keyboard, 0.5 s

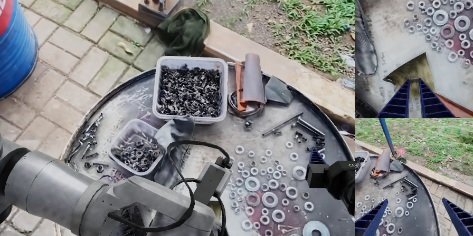R 288 652 271, 1 57 82, 100 1 -1, 103. L 40 748 169, 19 92 34, 88 0 -48, 18. Camera 764, 0 89 46, 100 0 0

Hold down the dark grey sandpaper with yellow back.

L> d1 f3 x7
